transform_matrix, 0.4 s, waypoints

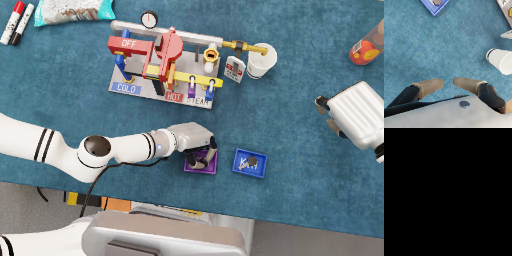R 322 -304 190, 15 14 -98, 72 67 20, 14, tips -4 78 123, -2 117 129, -9 86 77, -27 85 72, -46 91 69. L 200 -70 28, -61 -42 -67, 75 -58 -32, 7, tips -2 80 131, 0 113 138, 10 86 85, 28 87 81, 46 93 78. Camera 127 -52 755, 22 4 -97, 15 -99 -1
right matrix: -0.683 0.715 0.147 0.322 0.730 0.669 0.138 -0.304 0.000 0.202 -0.979 0.190; gripper: 0.014; thumb: -0.004 0.078 0.123; index: -0.002 0.117 0.129; middle: -0.009 0.086 0.077; ring: -0.027 0.085 0.072; little: -0.046 0.091 0.069
left matrix: 0.255 0.749 -0.612 0.200 0.701 -0.579 -0.417 -0.070 -0.667 -0.322 -0.672 0.028; gripper: 0.007; thumb: -0.002 0.080 0.131; index: 0.000 0.113 0.138; middle: 0.010 0.086 0.085; ring: 0.028 0.087 0.081; little: 0.046 0.093 0.078

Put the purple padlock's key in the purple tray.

right matrix: -0.683 0.715 0.148 0.322 0.730 0.669 0.138 -0.304 0.000 0.202 -0.979 0.190; gripper: 0.019; index: -0.002 0.116 0.129
left matrix: 0.252 0.749 -0.613 0.199 0.701 -0.578 -0.418 -0.070 -0.667 -0.325 -0.670 0.025; gripper: 0.018; thumb: -0.002 0.079 0.131
